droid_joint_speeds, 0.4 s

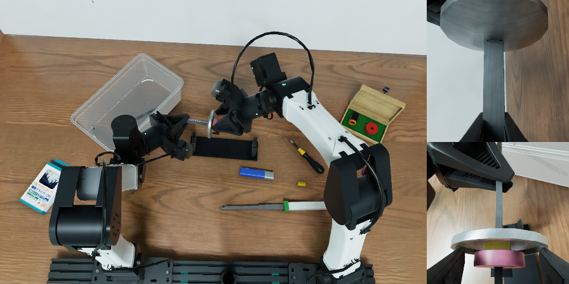R joints 24 117 95 -45 -46 -41, 375 47 178, -3 77 -63, 96 -15 -23, 56. L joints 1 99 30 52 49 91, 385 136 157, 65 -73 -18, -27 0 -96, 14. Camera -23 57 933, 41 0 -91, 4 -100 2

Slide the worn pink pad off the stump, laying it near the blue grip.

[0.00, 0.00, 0.01, -0.01, 0.00, -0.02, 0.39, 0.00, 0.00, 0.00, 0.00, 0.00, 0.00, 1.00]
